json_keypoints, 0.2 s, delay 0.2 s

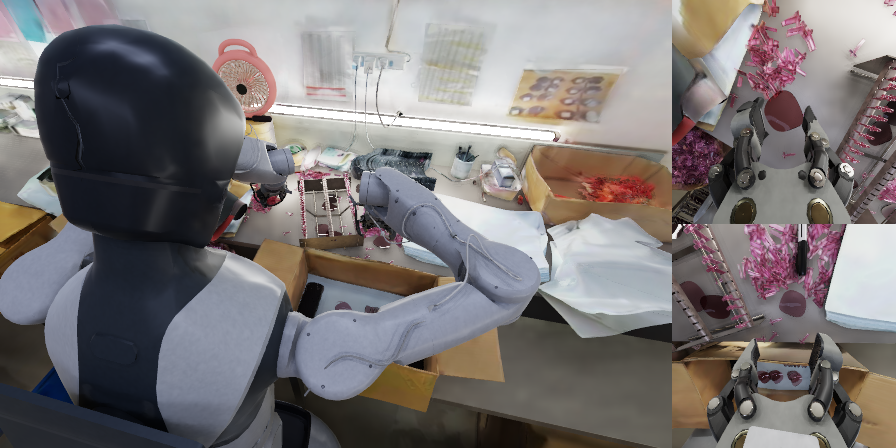R 472 -268 252, 36 -2 -93, 3 -100 3, 73. L 578 120 215, 36 30 -88, 60 -80 -3, 50. Camera -181 -279 935, 68 15 -71, 22 -98 0
{"right": {"points": [428.1, -266.2, 364.0, 470.2, -221.6, 250.8, 473.2, -314.6, 253.6]}, "left": {"points": [535.5, 83.7, 321.0, 599.5, 92.3, 214.0, 557.5, 147.9, 216.1]}}

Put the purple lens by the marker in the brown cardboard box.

{"right": {"points": [455.4, -269.0, 339.6, 505.5, -232.6, 226.6, 491.1, -325.4, 229.4]}, "left": {"points": [535.6, 83.7, 321.2, 587.3, 108.5, 214.8, 569.9, 131.6, 215.7]}}
